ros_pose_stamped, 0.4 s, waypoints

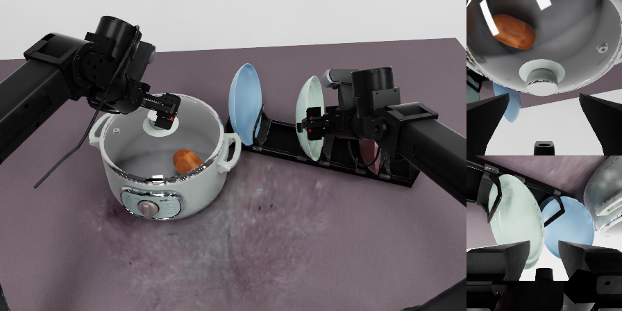R 408 -214 179, 69 35 -64, -27 94 22, 39. L 410 110 225, 49 -25 -83, 45 89 0, 87. Camera -165 -5 753, 65 -5 -76, -7 -100 1
right_pose: {position: {x: 0.4079, y: -0.2138, z: 0.1792}, orientation: {x: -0.081, y: 0.901, z: 0.159, w: 0.395}}
right_gripper: {position: 0.0388}
left_pose: {position: {x: 0.4104, y: 0.1098, z: 0.2251}, orientation: {x: 0.222, y: 0.932, z: -0.069, w: 0.280}}
left_gripper: {position: 0.0873}

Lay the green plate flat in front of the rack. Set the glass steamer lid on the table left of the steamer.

right_pose: {position: {x: 0.4355, y: -0.1979, z: 0.1559}, orientation: {x: -0.078, y: 0.901, z: 0.159, w: 0.396}}
right_gripper: {position: 0.0383}
left_pose: {position: {x: 0.4301, y: 0.0948, z: 0.1873}, orientation: {x: 0.222, y: 0.931, z: -0.067, w: 0.280}}
left_gripper: {position: 0.0865}
